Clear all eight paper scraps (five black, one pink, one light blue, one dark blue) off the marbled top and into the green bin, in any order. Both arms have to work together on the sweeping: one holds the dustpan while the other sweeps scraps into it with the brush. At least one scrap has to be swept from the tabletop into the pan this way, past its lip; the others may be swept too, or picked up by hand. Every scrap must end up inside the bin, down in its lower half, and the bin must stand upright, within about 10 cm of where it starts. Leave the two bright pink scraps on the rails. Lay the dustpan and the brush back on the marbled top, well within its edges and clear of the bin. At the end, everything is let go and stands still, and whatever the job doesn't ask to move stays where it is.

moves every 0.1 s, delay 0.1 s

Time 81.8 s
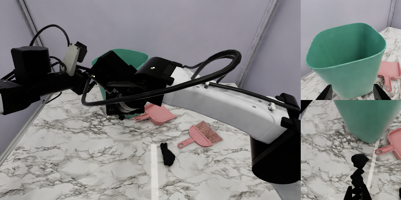C540 R477580346466569563594521528009 L452571375554527580580514441052

R500452532510500515492 L509523490497504502500
R499475526507499509492 L509516492498504501500
R495479523506497509492 L513513493498504501500
R492475521507495510492 L518514492498505500500
R492468523508494512492 L521520491497505500500
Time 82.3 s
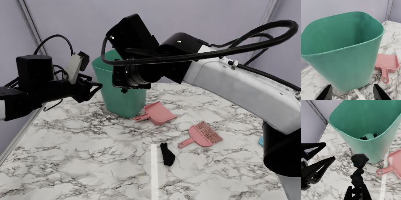C540 R480563357457556571590532529009 L453578372555532577578513439052

R493475519506495510492 L517519494497504500500
R493472522508494511492 L518521495496504501500
R491469523509493513492 L520523496496504501500
R489466526510492514492 L524528495495504501500
R490466532512492515492 L528534493494504502500
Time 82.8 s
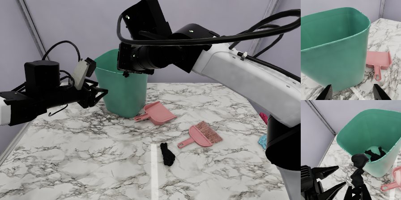C540 R481553365449545574585539535009 L458583369559534573574512434052

R489468536513492516492 L529536493493504502500
R486477527511492513492 L523528495495502501500
R483483529512492513492 L523529495495501501500
R481489532512491512492 L524531495495501501500
R480497540513491512492 L529536494494502501500
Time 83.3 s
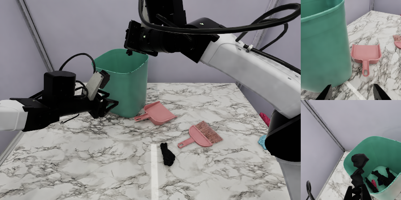C540 R483539377441526577577546544009 L468592365563539567569510428052

R480507547514492511492 L531542493494502501500
R477525551513492509492 L529544494494501501500
R474538549511492507492 L527541496496500501500
R473542535507492503492 L519529500
R474544527505492502492 L515525504498499500500
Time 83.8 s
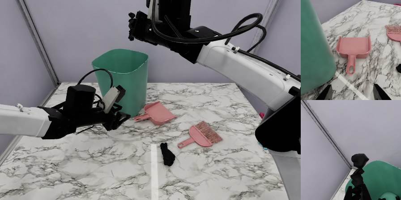C540 R484534393436504577569548554009 L478607362566546560564508424052

R476543520504493501492 L512522506
R477543518503494500492 L512523506
R479544518501495499492 L511520504
R480548517499496498492 L510516505
R480549514498496497492 L508512505
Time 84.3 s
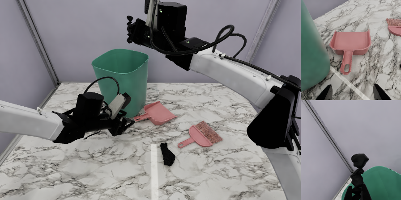C540 R482538398434498575566547559009 L481615362565547559564507423052

R481547512498496497492 L507513506
R481547511497496497492 L506514505
R482549511497496496492 L506513505
R482552512496496496492 L506513505
R482553512496497496492 L506513505
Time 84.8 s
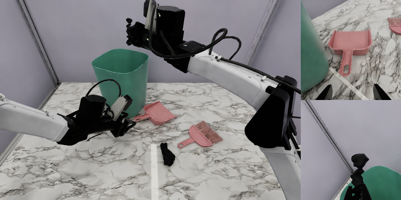C540 R481540399433497575565547560009 L482618364566547559564507423052

R482550511496497496492 L505511504
R483547511496497496492 L505508504
R484545510497497496492 L504505503
R484543509497497497492 L504505503
R484542509497497497492 L504506503
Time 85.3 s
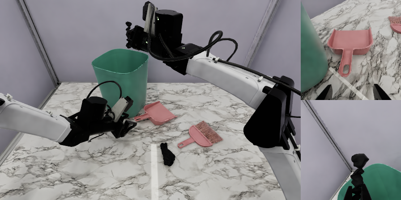C540 R480542399433499574565547559009 L483619364566546559564508423052

R485542509497497497492 L504506502
R486540508497497497492 L503505502
R489532506497498497492 L503501502
R494514502 L503497502
R499496499 L503495502
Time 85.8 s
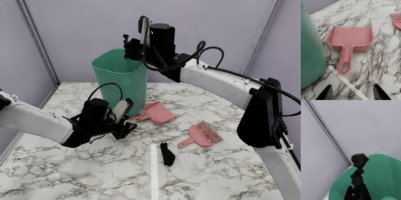C540 R476555402432504573566547559009 L483622364565548560565506424052

R502486497 L503496502
R502485497 L502498501
R502487497
R502488497
R502489498
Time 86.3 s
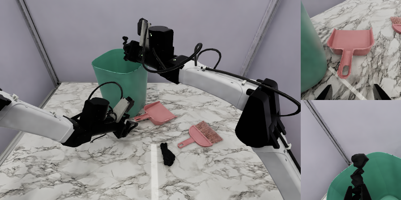C540 R476556402431504573566547559009 L484621365565546560565506425052

R502489498
R502489498
R502490498
R502491498
R502494498
R502494498
R502495498
R502495498
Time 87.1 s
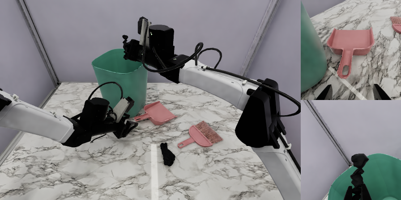C540 R476555402431503573565547560009 L484621365565546560565506425052

R502496498
R501499499
R500503500
R499507501
R498508502
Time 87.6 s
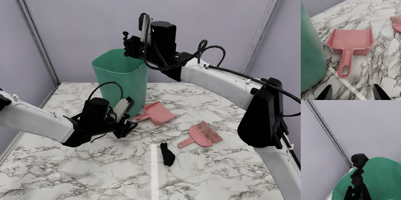C540 R477551401431501573565547560009 L484621365565546560565506425052

R498509501
R498508501499500499540 L499505510
R498508501499500499540 L498509520499499499500
R498508501499500499533 L503512527499500498500
R498508501 L507511529
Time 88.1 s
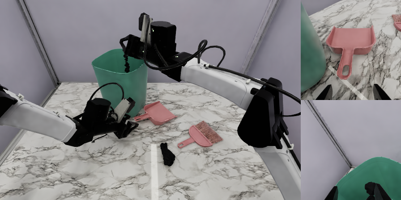C540 R477551401431501573565547560047 L484624367564548560566506425052

R498508501 L511508526500502497500
R499508501 L516505522501504497500
R504497497498500500518 L515503517501504497500
R509485493498501501518 L512502514501503498500
R519480484493505501512 L512501507502503499500
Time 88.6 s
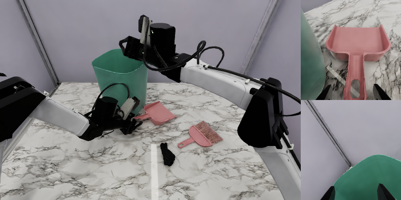C540 R477554401431503573565547560059 L489630375566548558565503424052

R528477476488508502500 L514499501502503500500
R536481471483511502500 L512497499502503500500
R538486470481513502500 L508496499
R535502471480513500500 L506496499
R532519475478514498500 L503497500
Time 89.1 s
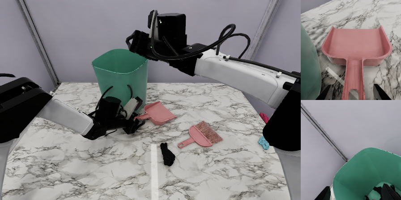C540 R487549394438514577571553547065 L491631377567548558564504423052

R531533477477515496500 L503497501
R531537478477515495500 L503497501
R532536477478516495500 L503497500
R533531476480516496500 L502498500
R534528475481517496500
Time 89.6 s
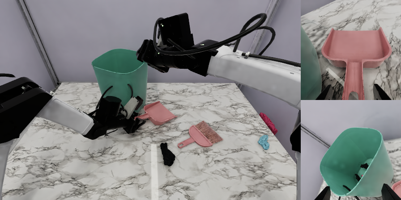C540 R497560385451537579579557522065 L492630377567547558563505423052

R534528475482517496500
R533530476482518495500
R532533476482519495500
R532535476483519494500
R533537476483520493500
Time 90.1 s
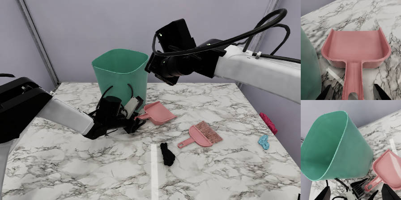C540 R506570377467556576584555496065 L492630377567547558563505423052

R533536476483521493500
R533534476484521493500
R533535477484522492500
R532538478484522491500
R531541478484522490500
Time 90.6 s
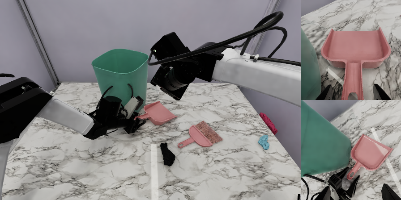C540 R515582368485571568584546470065 L492630377567547558563505422052

R529544480484523490500
R528546480484523489500
R528547480484523489500
R529544479484522489500
R530542479485522489500
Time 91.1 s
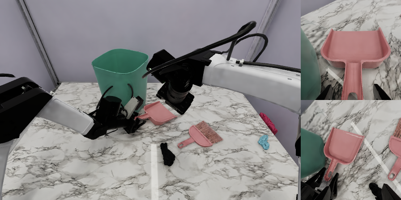C540 R523595361504584555577532445065 L492630377567547557563505422052

R530541478484522489500
R530542478484522489500
R530544476483522489500
R530544475482522489500
R532546477483521489500
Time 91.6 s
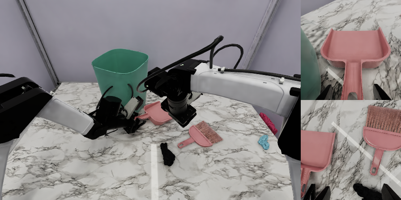C540 R529607355520590539565518426065 L492630377567547557563505422052

R534550478483520489500
R532549483486516489500
R527546487489512491500
R521541492492508492500
R516539496495506494500
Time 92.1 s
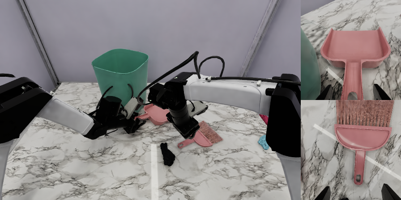C540 R536621350531592523552504415065 L492630377567547557563505422052

R513536499497505495500
R513534499497505495500
R512528499497504495500
R512524500497504495500
R512523499497504495500
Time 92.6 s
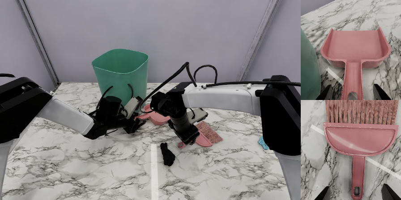C540 R538629350532592522551503414065 L492630377567547557563505422052

R513523498496504494500
R514523496496504494500
R514523496496503494500
R514520495496503494500
R513518496496503494500
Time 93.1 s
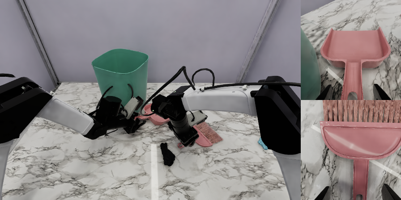C540 R538633351531592522550504413065 L492630377567547557563505422052

R513517496496503494500
R514516495496503493500
R514515495495503493500
R514514495495503493500
R514513495496503493500
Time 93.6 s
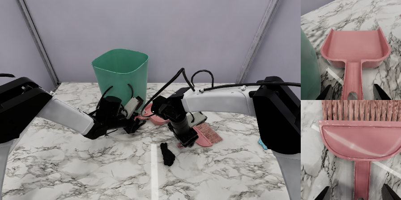C540 R538635351531592522550505413065 L492630377567547557563505422052

R513512495496503493500
R512510495496503494500
R510505495497502495500
R508500496498501497500
R507500497499501497500
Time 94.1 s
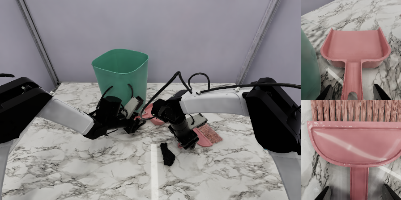C540 R540638351534592519548501412065 L492630377567547557563505422052

R505500498
R503500499
R502500499
hold
hold
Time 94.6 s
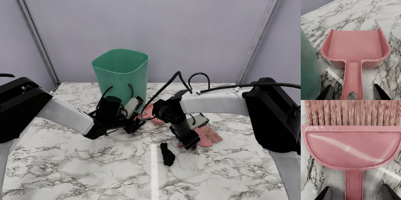C540 R542638350536591518547499412065 L492630377567547557563505422052

hold
hold
R499501500500499500460 L500500500500500500460
R499501500500499500460 L500500500500500500460
R499501500500500501460 L500500500500500500462
R498500500499500501473 L499501501500499500479
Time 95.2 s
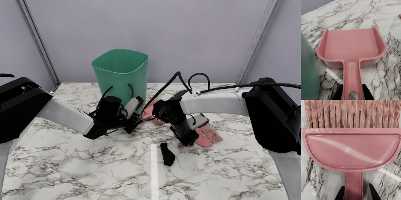C540 R542638350537591519547499412024 L492630376568547556562504422021

R498500500499500501478 L499499502501499500479
R498500500499500501479 L499499501501499500479
R498500500499500501479
R498490500
R498480500
R497466500
R497453502
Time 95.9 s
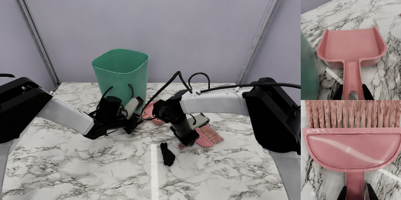C540 R542636350538591517547497412022 L492630376568547556562504422021

R498449502
R498444503502493500490
R498440504502485500490
R498447505503485500490
R497444508504480500490 L504490497
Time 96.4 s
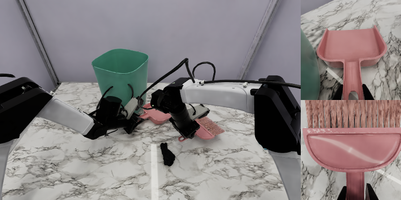C540 R541625351538591517551495414022 L492630377567547557563505422021

R497442510506476499490 L508480494
R497444511506474498490 L513467491
R498445511506475498490 L517454488
R498447511506476498490 L519442489
R498449511505475498490 L513440483500499498490
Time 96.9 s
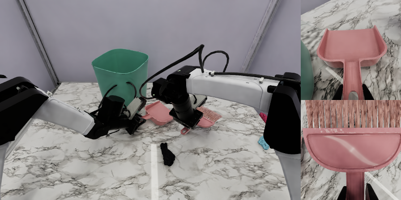C540 R540615353535591523568492427022 L495628374567549556562505422021

R499449511505474497490 L504446476
R499453510506478498490 L497463476497498500490
R500452511505476498490 L493475470495498501490
R500452511504474498490 L489487464493497503490
R500452512503472498490 L486492457492497504490
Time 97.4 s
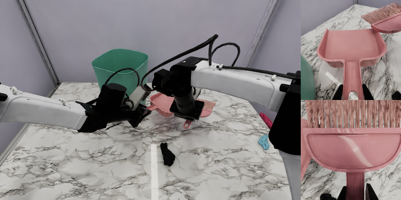C540 R540607356532590529585486450022 L500608366569545557561506421021

R501453513502470498490 L486488453493498503490
R504455513501470498490 L484486454494497502490
R505457513500470498490 L481489456494496503490
R504459512499470499490 L479495456494496504490
R501462510498470500490 L478499456494496505490
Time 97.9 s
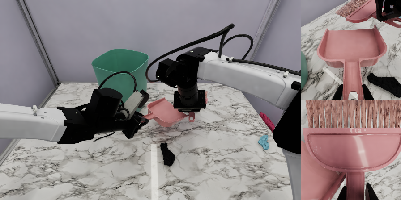C540 R541601359528590533595477481022 L497602348568549554561503421021

R500464509498469501490 L476503456494495505490
R500466508498469501490 L475504457494495506490
R500467508498469501490 L474506458494494506490
R499467509499469501490 L473507459494494507490
R498467509500469502490 L471511460495493507490
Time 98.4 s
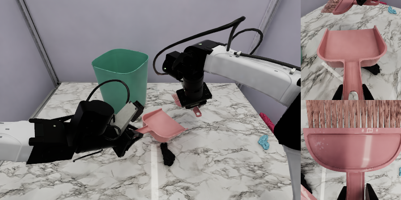C540 R543598362524593529594471516022 L492600330566553553561502421021

R499469509499469502490 L470513460496493508490
R498471508500469501490 L470515461497492509490
R498470509501469502490 L470515462498491510490
R498472508501469501490 L471515464500490510490
R497473508501468501490 L470517465501489510490
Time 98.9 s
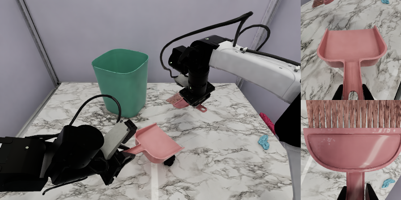C540 R545598364519595526582470549022 L487601312563558552562504421021

R497472509502468501490 L470520467502488507490
R496473509502468501490 L470522469502488505490
R496474509503469501490 L471528474502487502490
R496474509503469500490 L474531480501487499490
R496476509503469500490 L480533494501488498490
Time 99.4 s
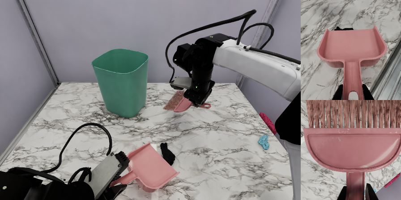C540 R547598365516596524558471576022 L482607294559560554564506423021

R496476509503469499490 L487534506502489498490
R496477509503469499490 L496530514502491498490
R496478509503469498490 L501526516502493498490
R496481508503469498490 L504521517502494498490
R496482507502470497490 L504518517502495498490
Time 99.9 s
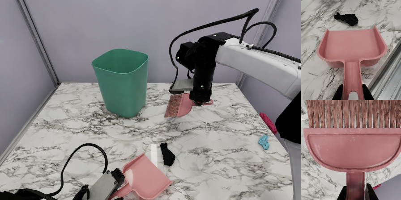C540 R548597367515596523527473593022 L480620293556560557568505427021

R496484507502470497490 L502516514502496499490
R496485507502470496490 L500515512502498501490
R497486507502470495490 L499512509
R497487507502470495490 L497511508502499502490
R498489508502470494490 L495510506501499503490
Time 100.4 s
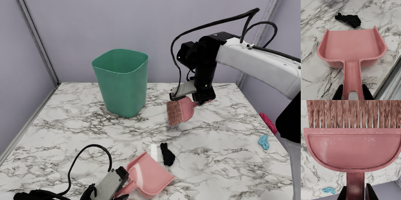C540 R548597367515596523492478597022 L483623296557557559571503429021

R499490508501470493490 L493509506501499504490
R500492508501471492490 L493508506501499504490
R500494508501471492490 L492509506501499505490
R500497507500471491490 L492509506501499505490
R500499507499471490490 L492509505501499505490
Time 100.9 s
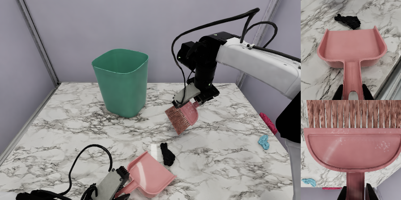C540 R549597368516596524462484591022 L484624296558557559571502429021

R499502506499472490490 L494507503501499504490
R498505506498472489490 L496504501
R496512503497477490490 L497502500
R492517502496482492490 L497502500
R490522500498489495490 L497502500
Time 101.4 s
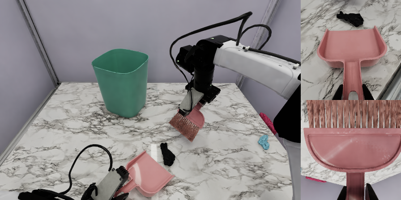C540 R550600368522595522434498575022 L482625297556558560571504430021

R488522499500493498490 L497502500
R487516499502495500490 L497502500
R486510502504496502490 L497502500
R486505505506497503490 L497502501
R488506504506498503490 L497502501
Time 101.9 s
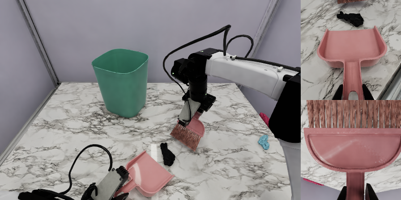C540 R550610365526595518429507570022 L482625297556558560571504430021

R489503504505498503490 L498502501
R488500504506498503490 L498502500
R488497505506499504490 L498502500
R488499503506499503490 L499502500
R489498503505499503490
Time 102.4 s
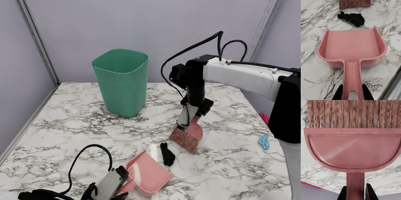C540 R549614365527595518429507570022 L482625297555557561572505430021

R489498503505499503490
R490496504505499503490
R491495504505500503490
R491494504505500503490
R491494504505500503490
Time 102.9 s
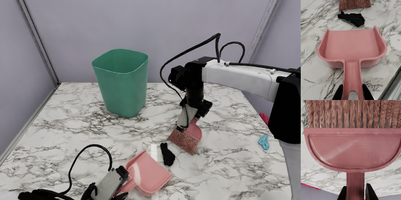C540 R548615365526595518428507569022 L482625297555557561572505430021

R491494504505500503490
R491494504505500503490
R493494503505499503490
R495494502504500502490
R498494502503500502490
R499491502502500502490
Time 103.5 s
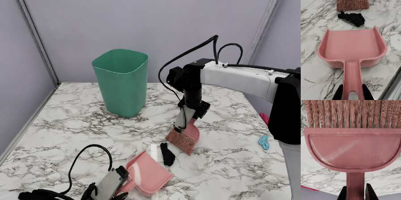C540 R546616365525595520428505569022 L482625297555557561572505430021

R500491502
R500491501
R500492501
R500494501
R500497501
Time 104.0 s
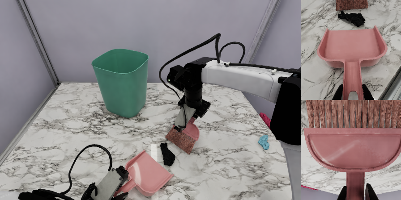C540 R546615365524595522428503569022 L482625297555557561572505430021

hold
hold
hold
hold
hold
